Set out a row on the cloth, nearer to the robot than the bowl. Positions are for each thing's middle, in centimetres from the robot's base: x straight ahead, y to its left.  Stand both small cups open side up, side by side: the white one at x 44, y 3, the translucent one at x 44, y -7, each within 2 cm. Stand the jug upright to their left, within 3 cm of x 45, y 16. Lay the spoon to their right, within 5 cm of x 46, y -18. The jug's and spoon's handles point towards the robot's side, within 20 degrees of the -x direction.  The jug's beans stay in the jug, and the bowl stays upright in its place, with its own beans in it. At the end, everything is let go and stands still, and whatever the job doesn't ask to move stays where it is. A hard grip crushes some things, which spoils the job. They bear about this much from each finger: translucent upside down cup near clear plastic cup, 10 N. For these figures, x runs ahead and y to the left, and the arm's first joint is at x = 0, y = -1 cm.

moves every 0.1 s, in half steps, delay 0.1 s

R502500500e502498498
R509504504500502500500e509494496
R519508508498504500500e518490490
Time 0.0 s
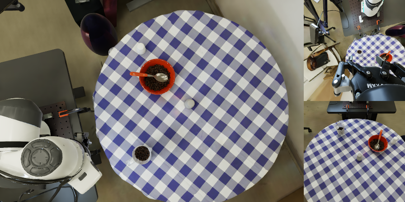C586 R455717218503599484501516599087e333657227

R534512515498508500500e533482480
R550518525496512497500e550474474
R563524529495514497500e566468467
R576530536492516498500e585462466
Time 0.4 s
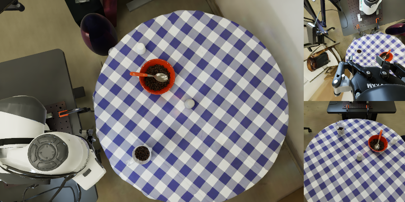C586 R459720221503598483505517598087e338655225

R585534544490520498500e601458468
R595540554491522496500e616458473
R603548564489522496500e628458481
R607556575487524493500e638462494
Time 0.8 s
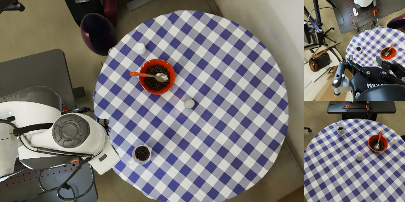C586 R470727229504598479514520597087e350650221

R607566587486524491500e645466507
R606574599484524489500e650474523
R602582611484524487500e653480540
R597590622483524482500e651490558
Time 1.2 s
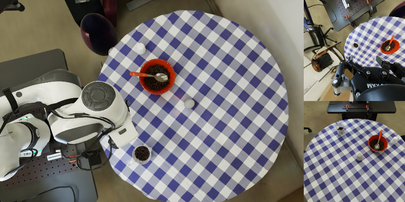C586 R483738244507596473526525593087e368647223

R591596631484524480500e646498577
R582602639482522476500e638508594
R572608646483520472500e626520610
R561614649486518471500e614530621
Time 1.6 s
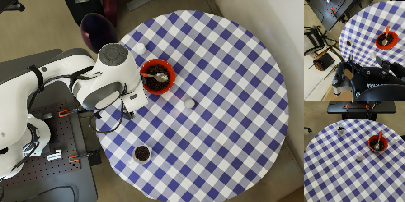C586 R493753265514593465538527588087e386647233

R548618655488514469500e600538631
R537618657490512467500e582548637
R528614653491510463500e560556645
R519612647494506462500e542562645
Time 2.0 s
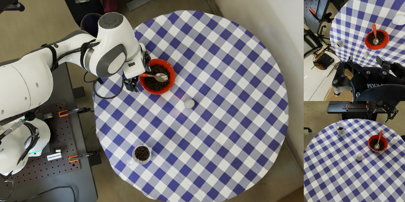C586 R496772289525588461547524585087e398652250

R510608641495504462500e526566642
R501606633497502463500e511570637
R495600624501500464500e498572628
R491594614503498466500e486572620
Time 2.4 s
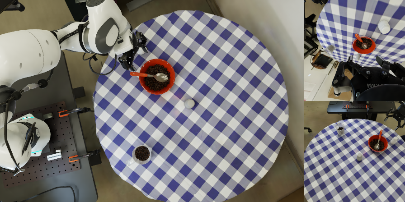C586 R492789310539583460551517584087e401660269

R486584605504496468500e478570608
R487576595506496471500e472568594
R487566583506494473500e471562582
R489556571507494477500e471556570
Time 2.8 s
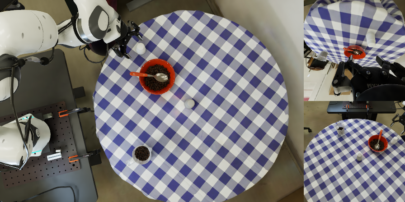C586 R486803324550578463551508586087e398669283

R494544558506494481500e472548556
R499530545505496485500e477538542
R506516532505496487500e484526527
R510506520502498490500e490516516
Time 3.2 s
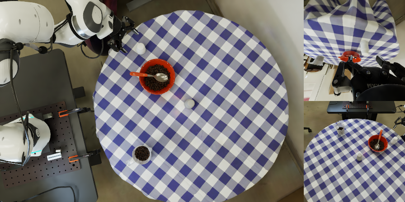C586 R483809331556576466549502587087e395675290

R514498513502498492500
R514494509
R513494507
R511494506
